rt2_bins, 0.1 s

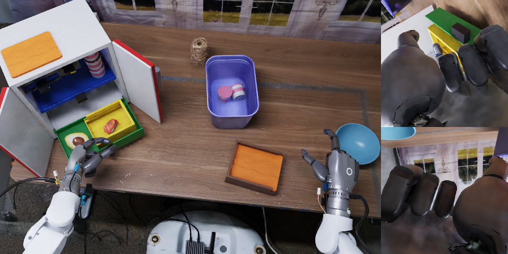R 475 -276 167, 75 31 -58, -61 67 -43, 76, tips -67 -120 237, -65 -209 236, -22 -139 132, -6 -145 127, 10 -152 120. L 422 354 133, 55 -76 -34, 56 64 -52, 30, tips -53 149 222, -53 190 223, -24 151 121, -4 154 117, 18 153 117. Camera 25 59 1118, 44 5 -90, 11 -99 0

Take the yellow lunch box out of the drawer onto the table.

0 128 128 128 128 128 128 47 128 128 128 128 128 128 128 128 128 128 128 128 128 128 128 130 128 127 142 128 124 176 128 128 128 128 128 128 128 128 128 128 128 128 128 128 128
